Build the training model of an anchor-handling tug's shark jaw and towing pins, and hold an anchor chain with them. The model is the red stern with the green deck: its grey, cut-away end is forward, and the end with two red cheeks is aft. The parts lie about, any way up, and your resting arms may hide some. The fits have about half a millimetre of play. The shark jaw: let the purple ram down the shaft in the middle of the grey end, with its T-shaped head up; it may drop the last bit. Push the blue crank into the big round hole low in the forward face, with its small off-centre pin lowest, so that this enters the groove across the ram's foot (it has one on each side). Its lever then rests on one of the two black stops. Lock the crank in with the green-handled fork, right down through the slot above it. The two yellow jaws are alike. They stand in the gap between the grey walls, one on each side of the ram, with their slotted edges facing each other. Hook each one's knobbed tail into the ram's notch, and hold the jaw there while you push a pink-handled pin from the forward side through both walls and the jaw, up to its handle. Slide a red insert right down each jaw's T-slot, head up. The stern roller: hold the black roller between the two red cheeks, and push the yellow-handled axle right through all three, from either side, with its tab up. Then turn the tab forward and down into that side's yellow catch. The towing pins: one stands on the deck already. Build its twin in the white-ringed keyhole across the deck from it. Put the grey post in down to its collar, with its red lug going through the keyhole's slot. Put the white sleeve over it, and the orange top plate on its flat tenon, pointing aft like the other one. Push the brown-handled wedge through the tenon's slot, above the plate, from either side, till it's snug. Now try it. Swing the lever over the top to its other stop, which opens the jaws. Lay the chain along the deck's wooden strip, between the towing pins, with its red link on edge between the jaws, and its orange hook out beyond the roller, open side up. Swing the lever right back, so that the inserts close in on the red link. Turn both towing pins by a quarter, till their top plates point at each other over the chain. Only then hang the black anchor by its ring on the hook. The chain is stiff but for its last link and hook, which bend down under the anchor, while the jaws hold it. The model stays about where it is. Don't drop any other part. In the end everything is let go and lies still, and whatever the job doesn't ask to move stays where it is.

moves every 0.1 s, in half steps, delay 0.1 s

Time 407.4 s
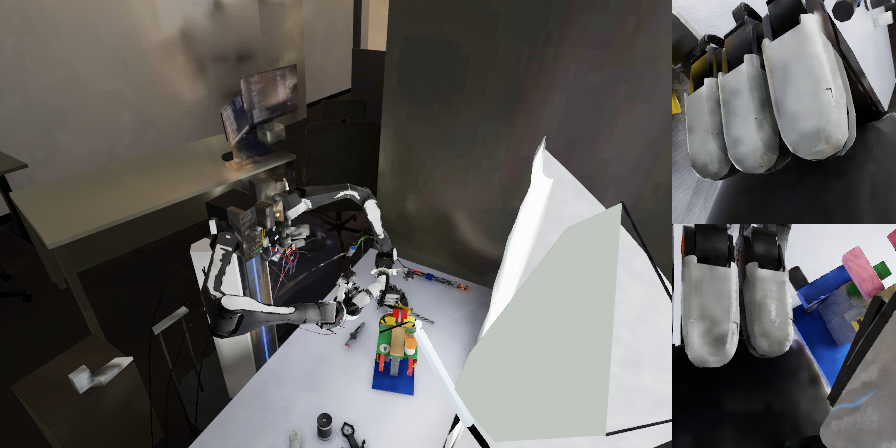C532 R527715495597489523506423436066 L565771530551578464442500419015

R465500437510532510500
R463494428510534512500
R474494451507522508500
R476492450505520507500
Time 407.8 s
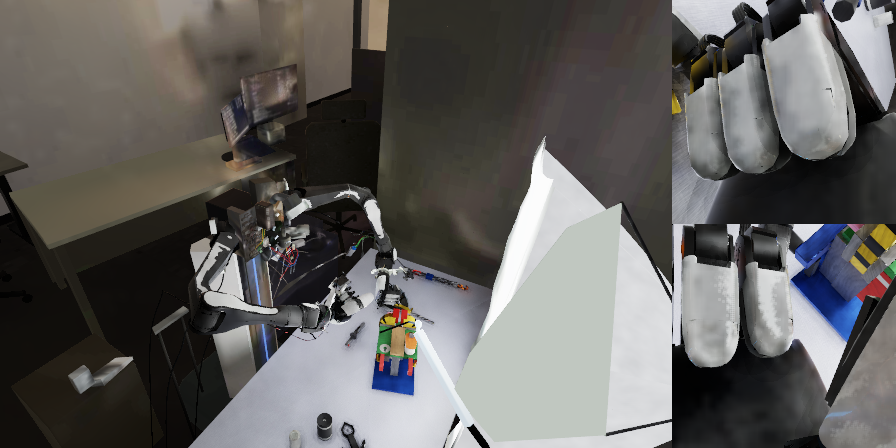C532 R522715484600496503499429430061 L565771530551578464442500419015

R473490439508524508500
R473490445507522506500
R475494437508522508500
R472494432514522509500
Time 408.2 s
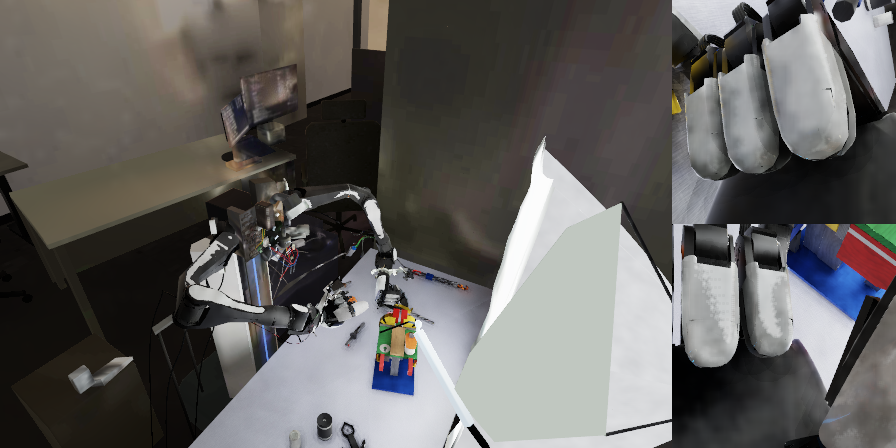C532 R517714474599500489492432427061 L565771530551578464442500419015

R473494437513520507500
R476500431513522507500
R475502427517522508500
R476506431515520507500
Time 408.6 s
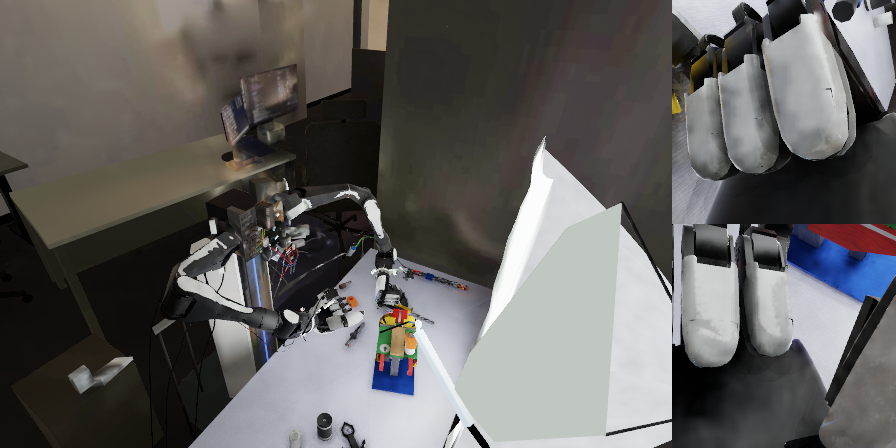C532 R513713463597506476484440422061 L565771530551578464442500419015

R474508431517520506500
R474512425521522507500
R479514438517518506500
R478516440517518506500
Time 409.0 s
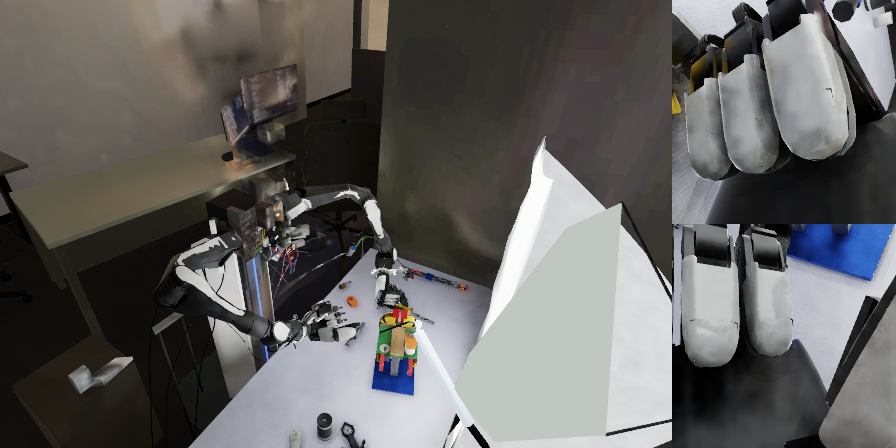C532 R508714451593513465476450417061 L565771530551578464442500419015

R475520437523520505500
R480518451518514504500
R478524450520516504500
R475530447524520503500
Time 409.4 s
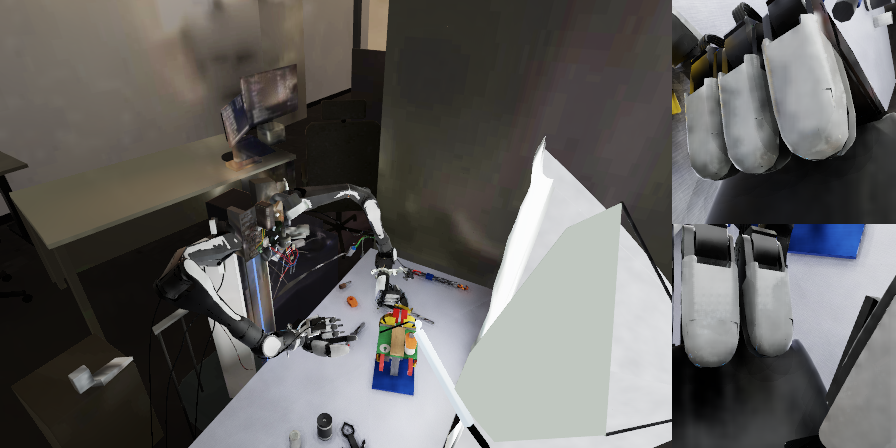C532 R505717440588521457467461414061 L565771530551578464442500419015

R481526463518514504500
R479530467517514506500
R475532458524520503500
R470546448526526504500
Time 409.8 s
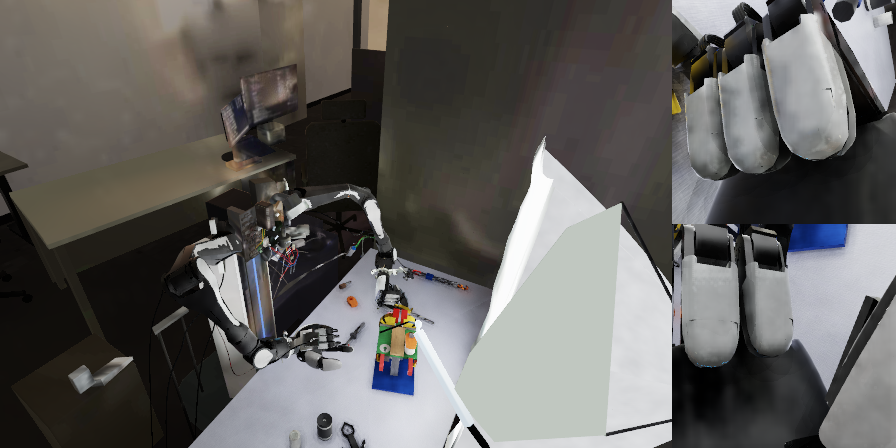C532 R500722431581529450457472414061 L565771530551578464442500419015

R469550454526526504500
R469554465525526506500
R468556470525528506500
R468556479524530503500
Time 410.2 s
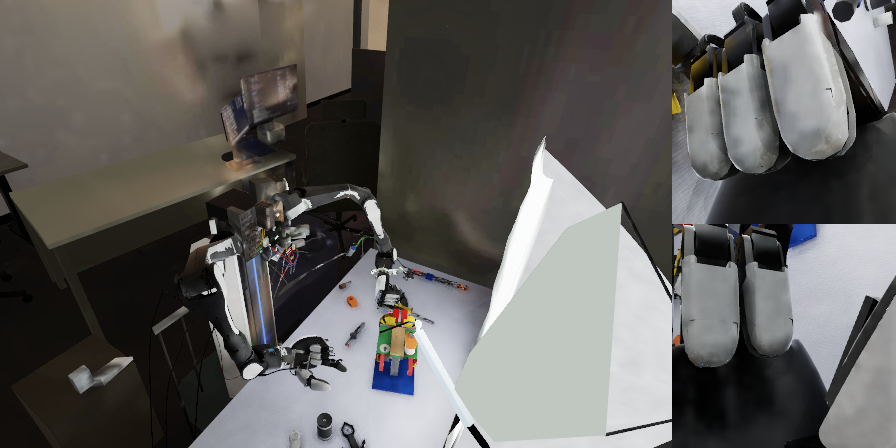C532 R495729423571539442443484419061 L565771530551578464442500419015

R470558487522530503500
R473560494522532503500
R476556497520530502500
R485538505516518503500
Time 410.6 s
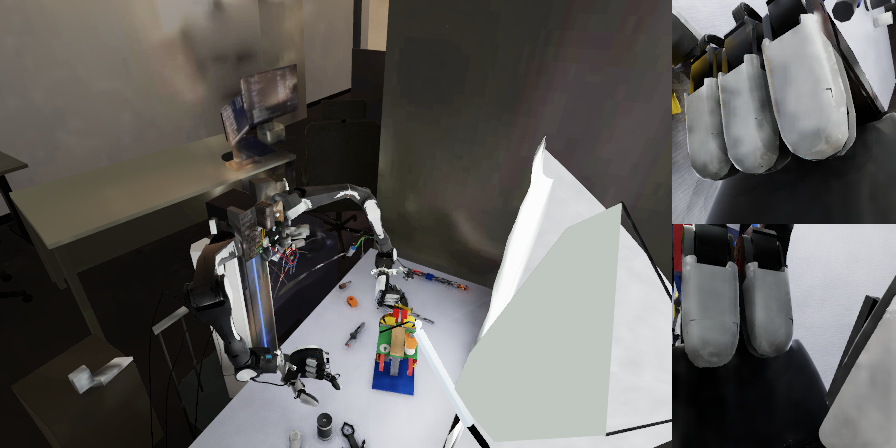C532 R489740416554549432424493435061 L565771530551578464442500419015

R488532508514518503500
R489530504512522501500
R491530504512522501500
R498518510508510500500
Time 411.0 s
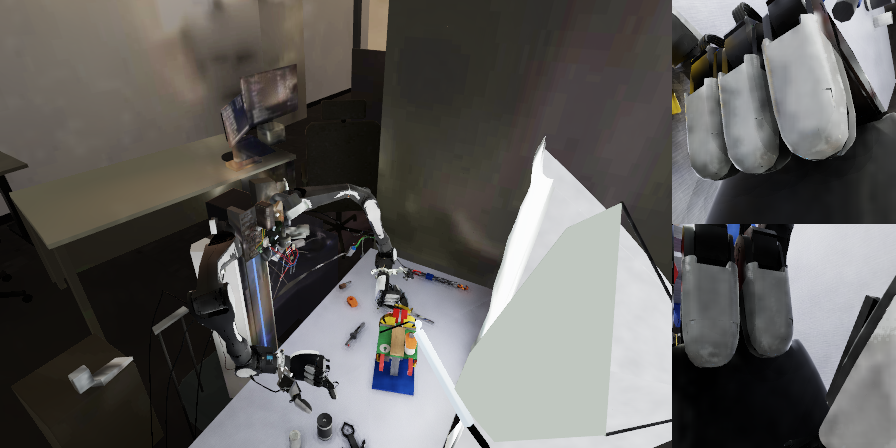C532 R486747415543556429416496447061 L565771530551578464442500419015

R500514508508508500500
R498514502508512500500
R498514502508514502500
R499514504508512502500
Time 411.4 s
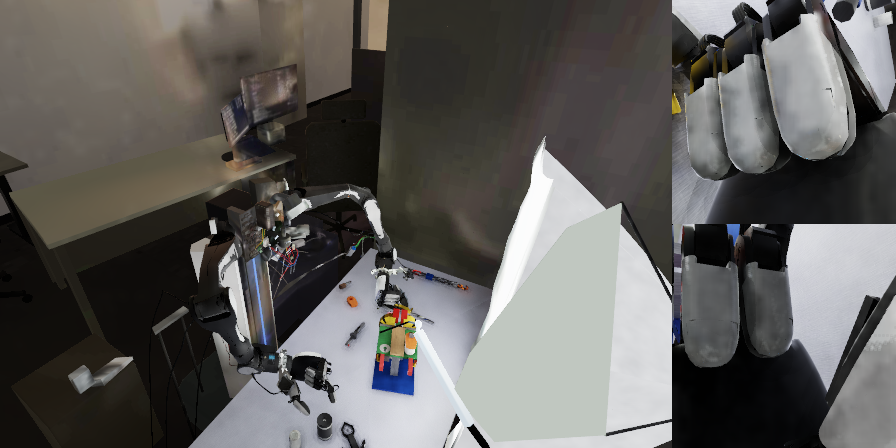C532 R485749415537559428412498452061 L565771530551578464442500419015

R501510506506508499500
R502510502508508500500
R504512501512512503500
R504506501508508502500
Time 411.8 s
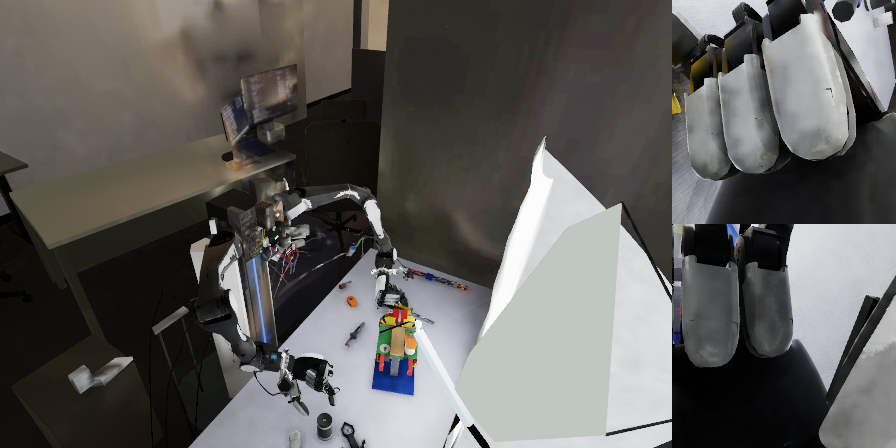C532 R485752415532562428409499459061 L565771530551578464442500419015

R503502505
R501500504
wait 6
R505512489
R509522479
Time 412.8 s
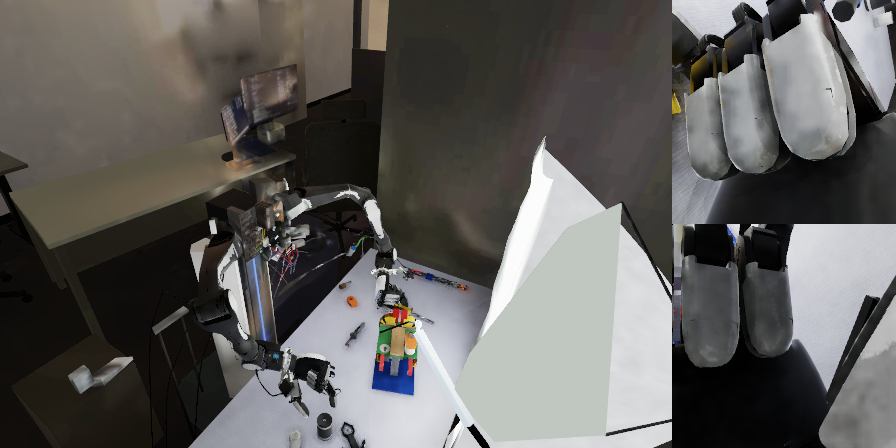C532 R485753415529565430407500462061 L565771530551578464442500419015

R508524473496500499500
R504516480
R505514487
R505514489
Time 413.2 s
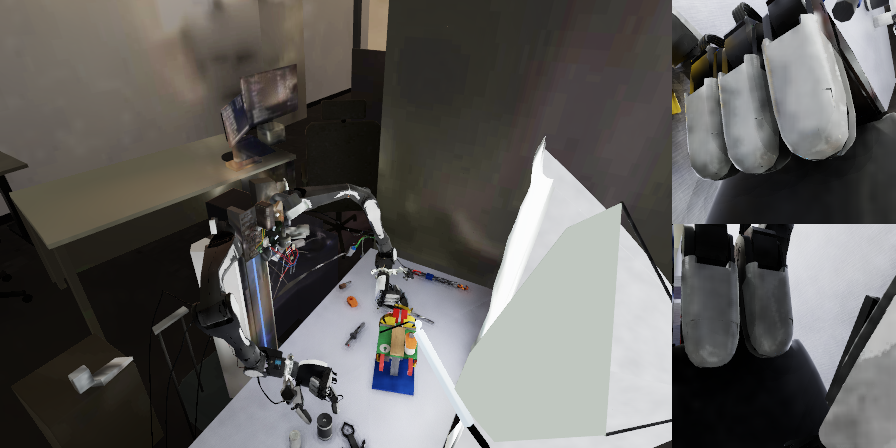C532 R487756412529564429408500462061 L565771530551578464442500419015

R503512486
R503512486
R500510490
R500510490
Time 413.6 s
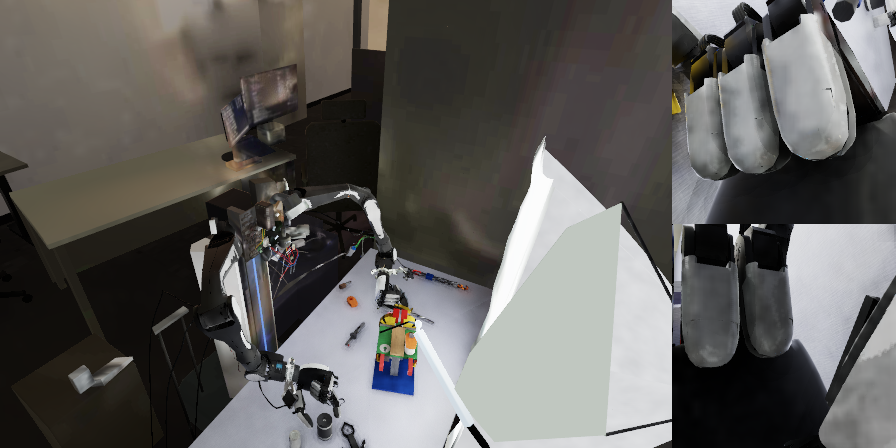C532 R488758410530564429407501462061 L565771530551578464442500419015

R503512488
R503510488
R500504492498502502460
R499502496500500502460
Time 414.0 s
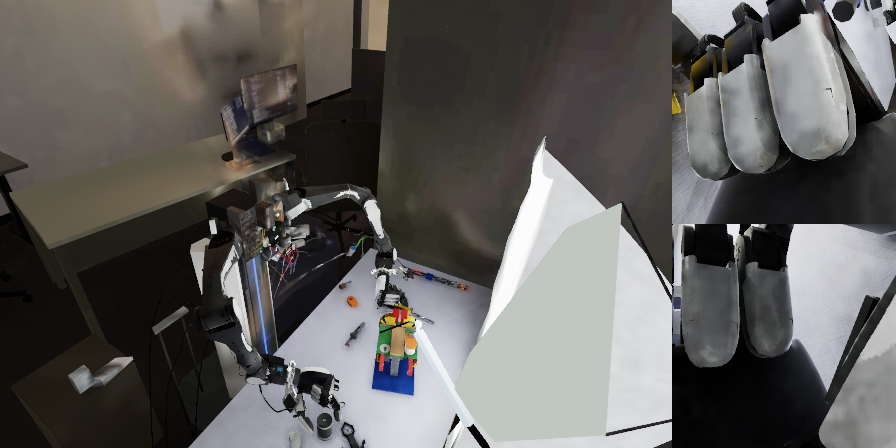C532 R488760409529564429407500462055 L565771530551578464442500419015

R498502498500500500460
R497500497498500500462
R498500498500500500462
R498500498500500500462
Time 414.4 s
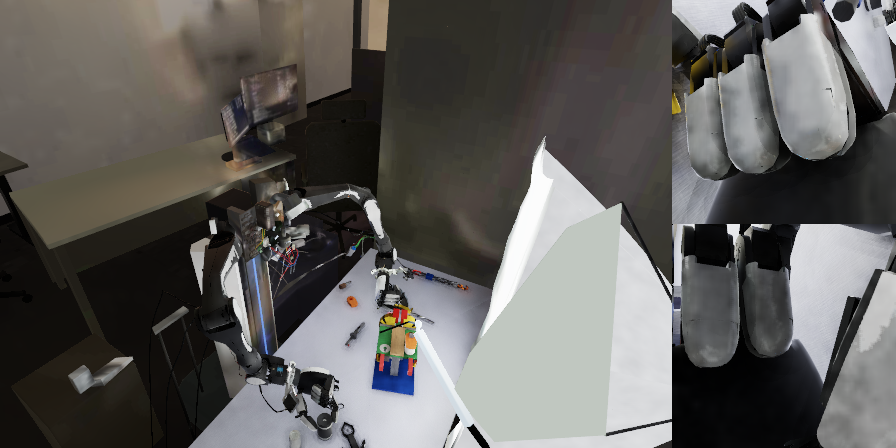C532 R488760409529564429407500462042 L565771530551578464442500419015

hold
hold
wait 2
R498484498507506497490 L502488502499498504490
R497468495511510494490 L503476505499494506490
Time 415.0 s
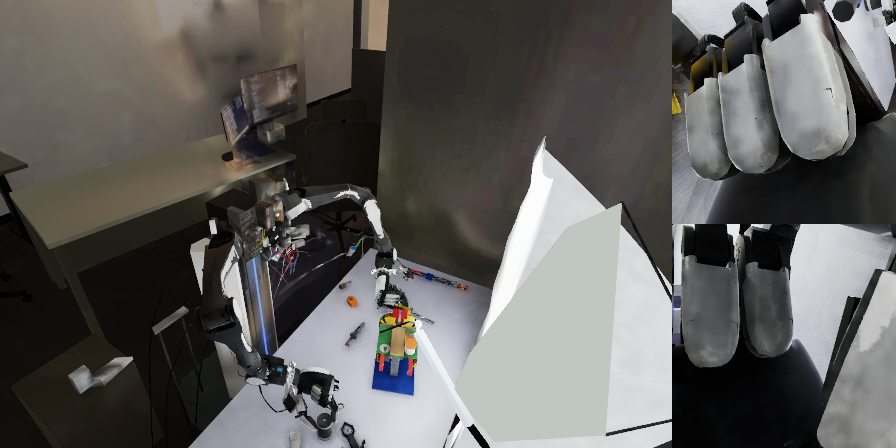C532 R488760409529565429407500462042 L564771530551578464442500419015

R487448487518514494490 L509470498492488510490
R478434479523516491490 L517468489486480515490
R468426466523516491490 L524462483482478518490
R462426457521518490490 L528454475480478518490
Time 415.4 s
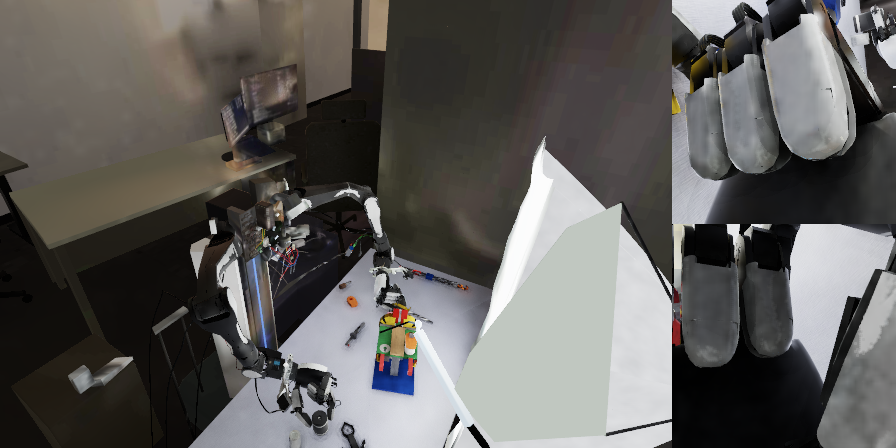C532 R485755408525574437405507471042 L563769530545582464448492415015

R469442465512512492490 L527460481486484509490
R464442459512514492490 L529446472481486510490
R453440455523516491490 L532434464476484517490
R444428447523518491490 L541412454469482518490
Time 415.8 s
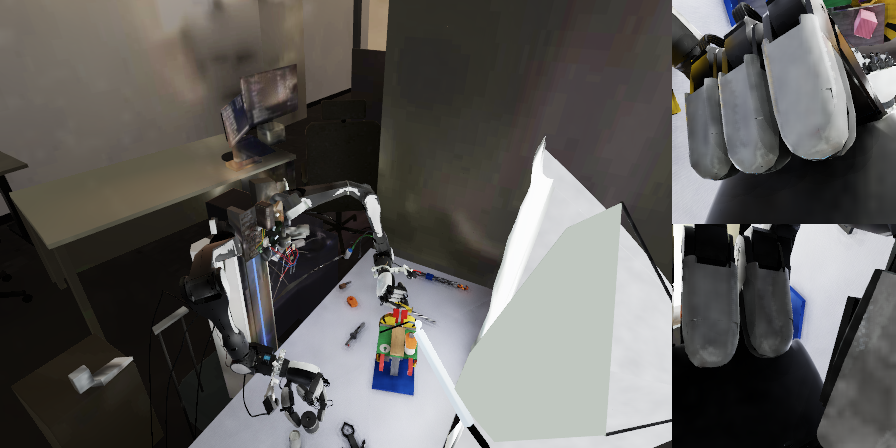C532 R477744401523583450403518485042 L564764524535585460462474411015

R442420438518518492490 L544402450469484518490
R445420441516518491490 L542392450468488515490
R449422442514516491490 L541386452466488515490
R466438458510512494490 L537392463471490512490
